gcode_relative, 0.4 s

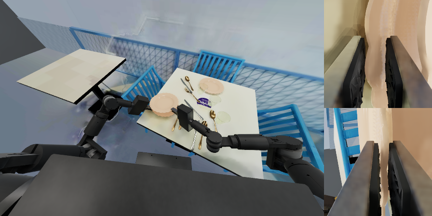R 508 -35 78, 70 61 -37, -28 -24 -93, 4. L 542 129 21, 32 -70 -64, 26 -58 77, 11. Base. Head 6 54. Camera 152 8 609, 56 6 -82, 10 -99 0

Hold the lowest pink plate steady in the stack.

T1 G91 G1 X0.2 Y-0.4 Z-3.3 A-1.0 B1.3 C0.1 S0.9
T2 G91 G1 X0.1 Y0.3 Z-0.4 A0.0 B0.0 C0.0 S0.0
